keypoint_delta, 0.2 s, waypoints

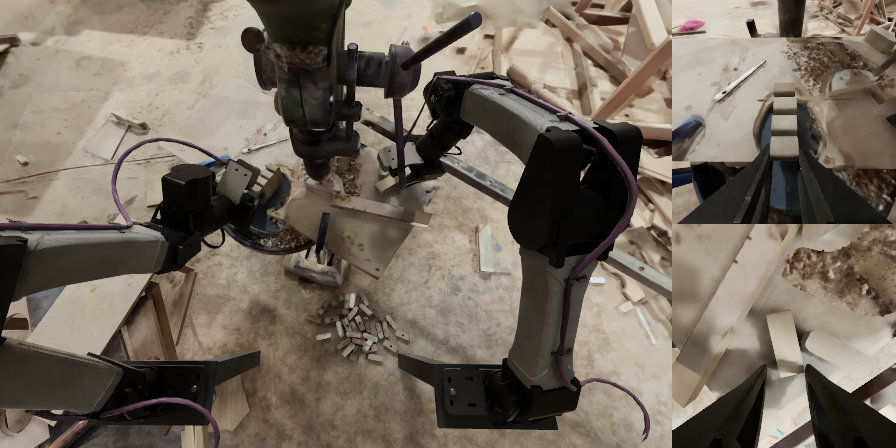R 157 594 334, -38 92 -13, -33 0 94, 39. L -173 576 283, 40 64 66, 85 1 -52, 23. Camera 612, 1 94 35, 100 -1 0

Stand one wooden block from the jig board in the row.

R497501500500499496496498504 L499503500491501503510502492
